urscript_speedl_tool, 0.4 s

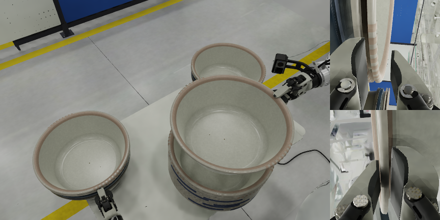R 351 618 545, -89 13 -43, 12 99 5, 9. L -213 860 328, -49 14 86, -7 -99 12, 20. Camera 1043, 0 78 62, 100 0 0

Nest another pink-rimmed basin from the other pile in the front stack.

speedl(in_tool([0.001, -0.001, 0.000, 0.00, 0.00, 0.00]), a=5) # right
rq_move(255) # right
speedl(in_tool([0.000, 0.001, 0.001, 0.00, 0.00, 0.00]), a=5) # left
rq_move(215) # left
